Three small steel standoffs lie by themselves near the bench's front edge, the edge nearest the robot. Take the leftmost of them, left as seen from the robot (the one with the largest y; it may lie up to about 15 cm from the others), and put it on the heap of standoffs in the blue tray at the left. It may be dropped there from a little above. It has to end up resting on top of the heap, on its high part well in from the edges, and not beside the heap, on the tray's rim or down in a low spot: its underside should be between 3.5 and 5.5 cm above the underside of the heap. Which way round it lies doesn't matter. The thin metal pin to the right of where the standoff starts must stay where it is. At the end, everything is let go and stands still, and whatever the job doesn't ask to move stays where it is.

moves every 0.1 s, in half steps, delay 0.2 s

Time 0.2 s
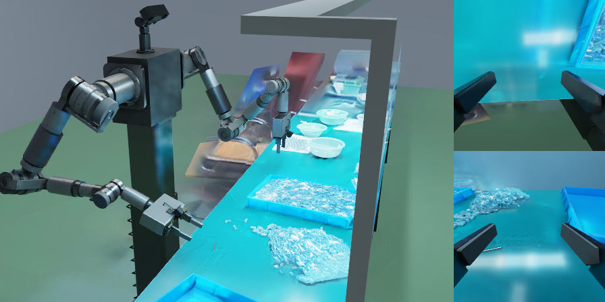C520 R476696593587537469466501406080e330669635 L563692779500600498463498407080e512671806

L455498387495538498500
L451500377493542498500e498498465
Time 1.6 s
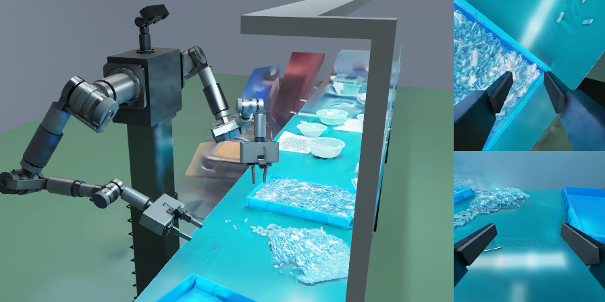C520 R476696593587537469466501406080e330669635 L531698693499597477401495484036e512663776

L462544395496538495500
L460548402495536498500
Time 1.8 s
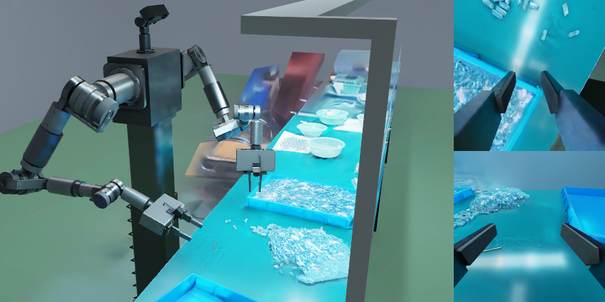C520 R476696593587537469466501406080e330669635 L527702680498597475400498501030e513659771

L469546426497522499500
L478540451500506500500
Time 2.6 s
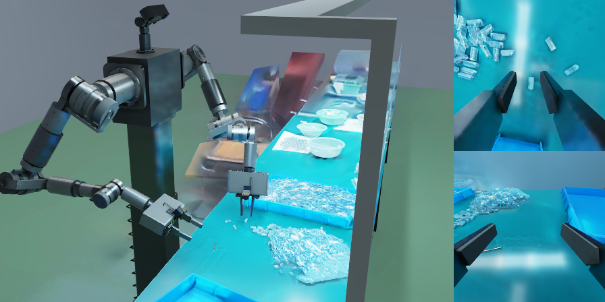C520 R476696593587537469466501406080e330669635 L519715658494596472402501522028e509652758

L498506507503504501500
L498508511
L498520513500508500495
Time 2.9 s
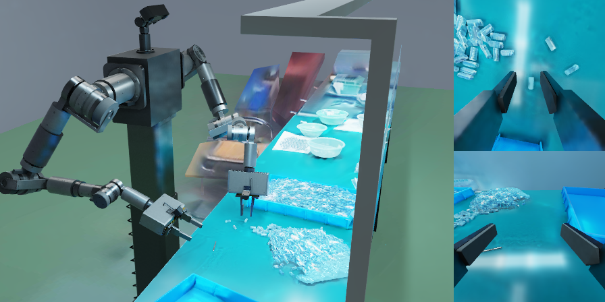C520 R476696593587537469466501406080e330669635 L519715659494596472402501522028e509652758

L498532513500512500495
L500530511
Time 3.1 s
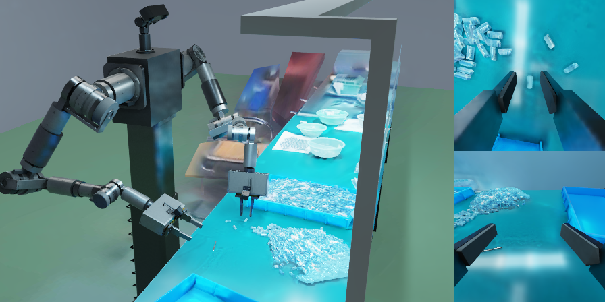C520 R476696593587537469466501406080e330669635 L519715659493596472403501525027e509652758

L500524506e483516500
L499516503e482514498
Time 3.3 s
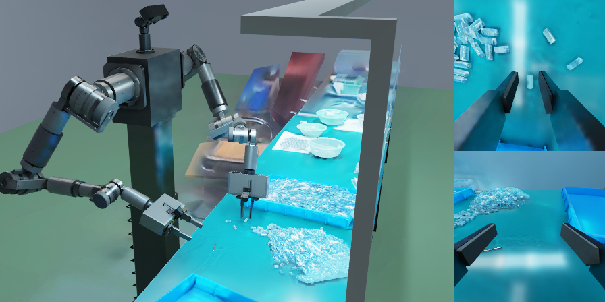C520 R476696593587537469466501406080e330669635 L519718660493596472404501528024e509653759

L494508500
hold
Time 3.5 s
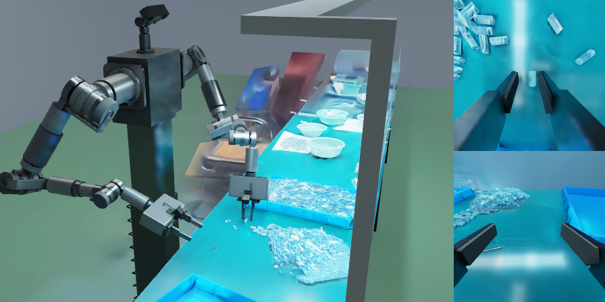C520 R476696593587537469466501406080e330669635 L520720661494596473404502529024e508654759

hold
hold
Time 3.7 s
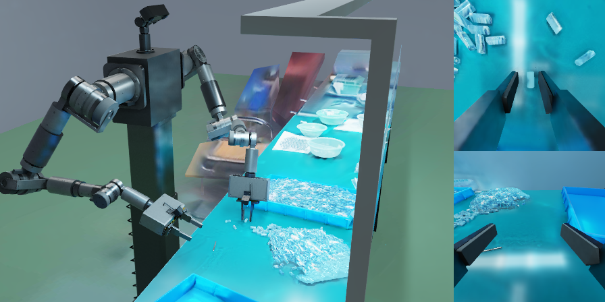C520 R476696593587537469466501406080e330669635 L519721661493596473404501528024e507655759

hold
L500502500500500500476
L498500501500500500476
L498500501500500500492
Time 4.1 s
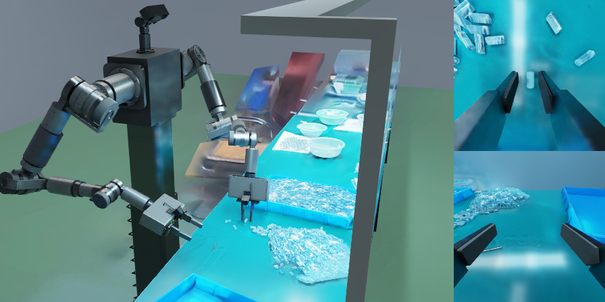C520 R476696593587537469466501406080e330669635 L519721661493596473404501529024e507655759

L500500500500500500492
L501500502500500500492
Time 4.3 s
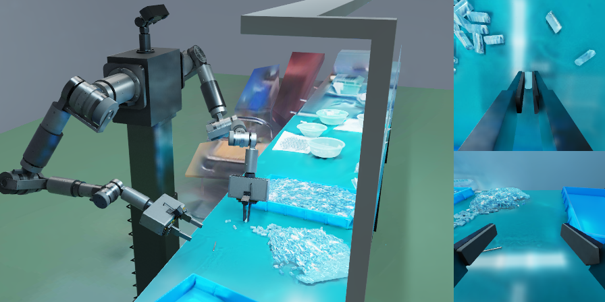C520 R476696593587537469466501406080e330669635 L519721661493596473404501529008e507655759

L503490501
L503478501
L523450517
L545426535
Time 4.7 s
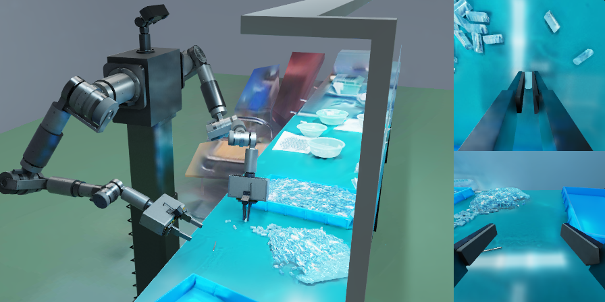C520 R476696593587537469466501406080e330669635 L519721662492596473404500529008e507655759

L573432554
L588444568
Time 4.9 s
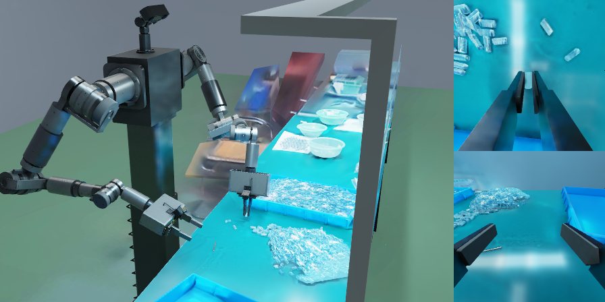C520 R476696593587537469466501406080e330669635 L521714664492596474404500530008e510654761

L599460579
L604468581
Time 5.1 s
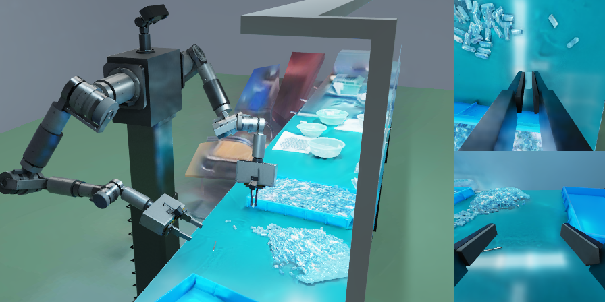C520 R476696593587537469466501406080e330669635 L526709668491596473404500529008e514653764

L605480583
L605486585
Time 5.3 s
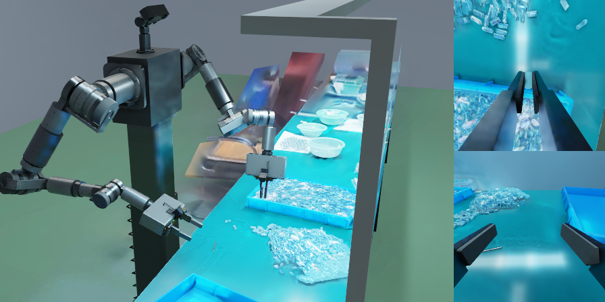C520 R476696593587537469466501406080e330669635 L538704678491596473404500530008e520651771

L603494586
L603500584
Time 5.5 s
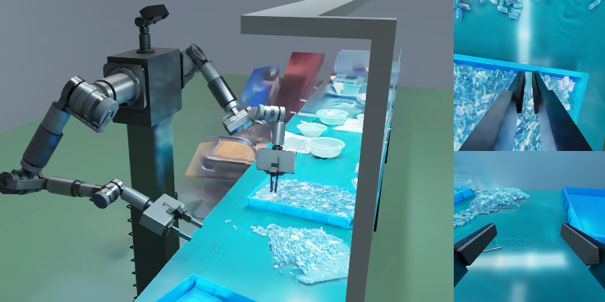C520 R476696593587537469466501406080e330669635 L549702687492596473405500530008e525650778

L594510577e534476554
L585516569e529478545
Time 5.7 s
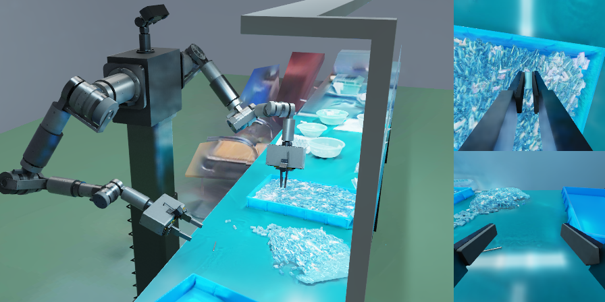C520 R476696593587537469466501406080e330669635 L559701695492596473405500530008e529648784

L562522554
L540524534
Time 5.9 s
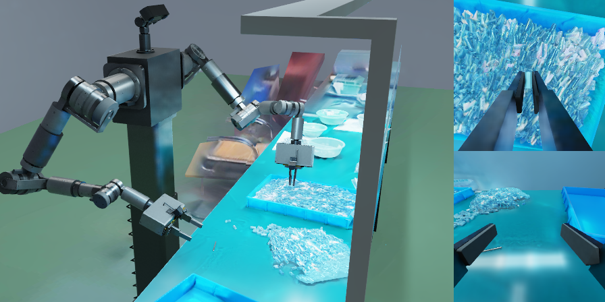C520 R476696593587537469466501406080e330669635 L569703703492596473405500530008e533646788

L517518517
L505510507
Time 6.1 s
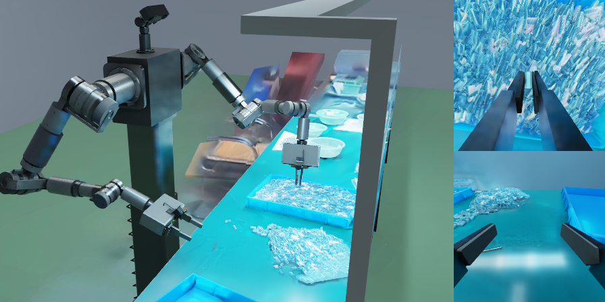C520 R476696593587537469466501406080e330669635 L575705708492596473404501529008e534645791

L501504502
hold
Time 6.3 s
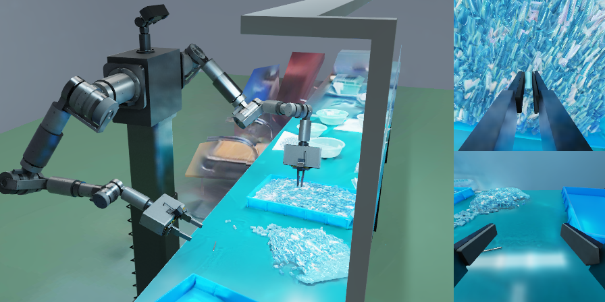C520 R476696593587537469466501406080e330669635 L576707709492596473404501529008e534645792

hold
hold
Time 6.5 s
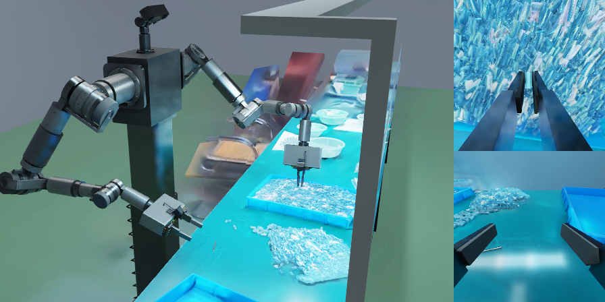C520 R476696593587537469466501406080e330669635 L576707709493596473404501529008e534645792

L500500500500500500522
L501502502500500500522
L500500500500500500509
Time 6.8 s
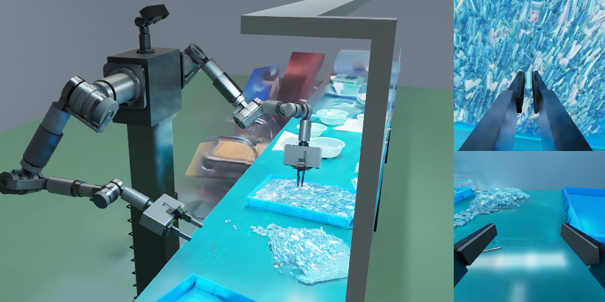C520 R476696593587537469466501406080e330669635 L576707709493596473404501529014e534645792

hold
hold
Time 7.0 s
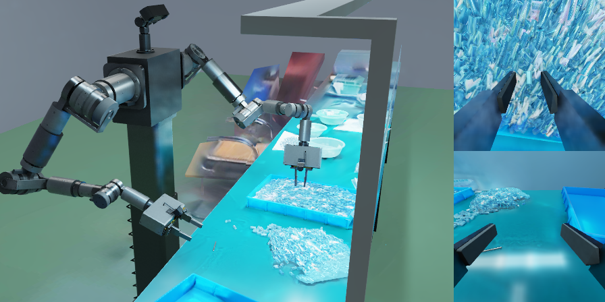C520 R476696593587537469466501406080e330669635 L576707709493596473404501529029e534645792

hold
L500490500
L500480500
L503458503
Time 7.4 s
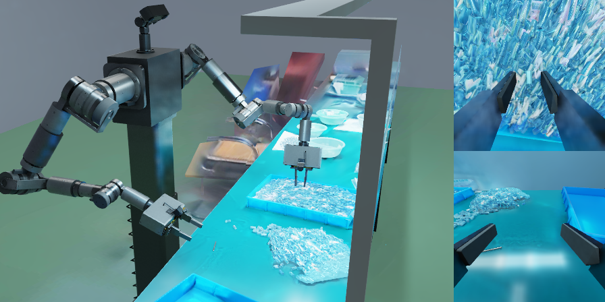C520 R476696593587537469466501406080e330669635 L576707709493596473404501529029e534645792

L504438505
L506434504
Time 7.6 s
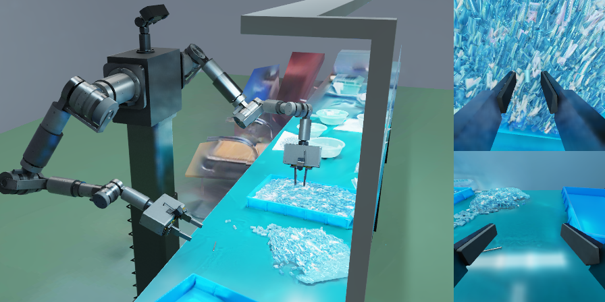C520 R476696593587537469466501406080e330669635 L576704710492596474404500529029e535644792

L506438506
L505460502
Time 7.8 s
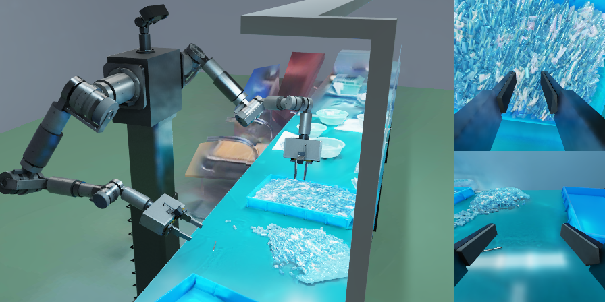C520 R476696593587537469466501406080e330669635 L576698710492596474404500529029e536641792

L503480501
L501492502
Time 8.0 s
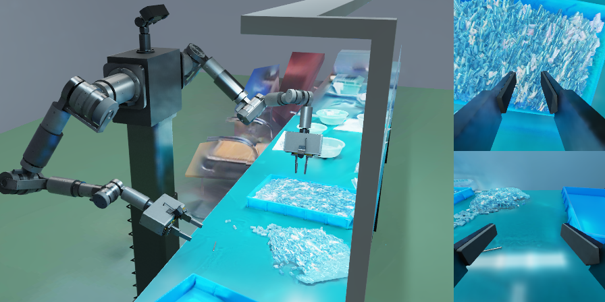C520 R476696593587537469466501406080e330669635 L576692711492596474404500529029e538639793

hold
hold
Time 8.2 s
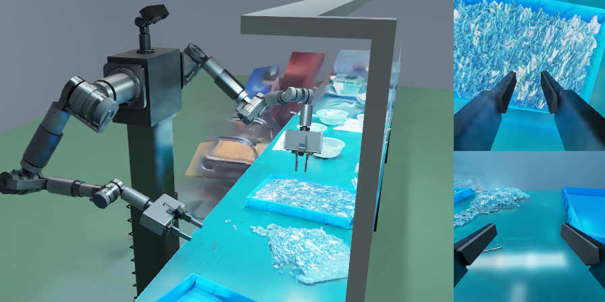C520 R476696593587537469466501406080e330669635 L576691711492596474404500529029e538639793

hold
hold
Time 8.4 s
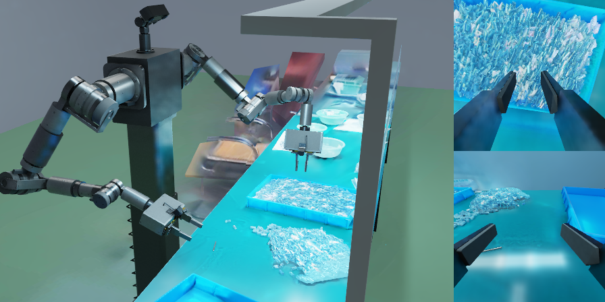C520 R476696593587537469466501406080e330669635 L577691711492596473404500529029e538639793

hold
hold
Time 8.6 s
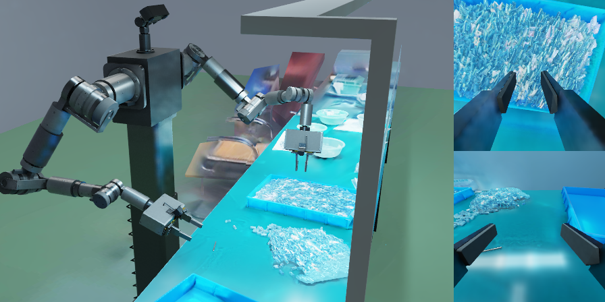C520 R476696593587537469466501406080e330669635 L577690711492596473404500529029e538639793

hold
hold
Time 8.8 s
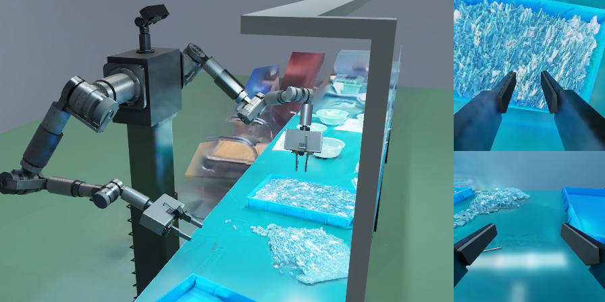C520 R476696593587537469466501406080e330669635 L577690711492596473404500529029e538639793

hold
hold
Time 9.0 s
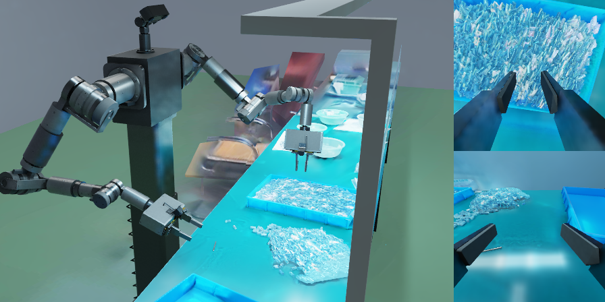C520 R476696593587537469466501406080e330669635 L577690711492596473404500529029e538639793

hold
hold
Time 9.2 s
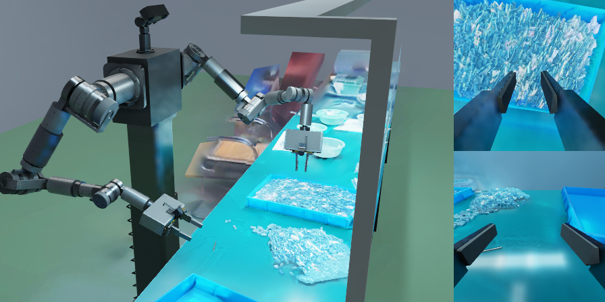C520 R476696593587537469466501406080e330669635 L577690711492596473404500529029e538639793

hold
hold
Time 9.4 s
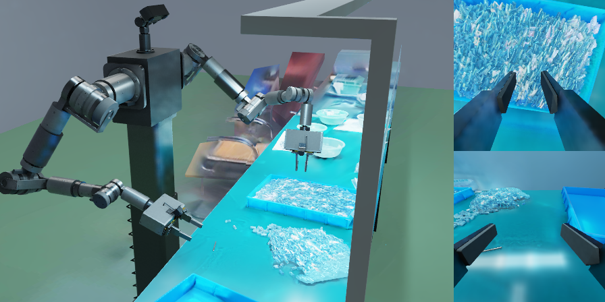C520 R476696593587537469466501406080e330669635 L577690711492596473404500529029e538639793

done
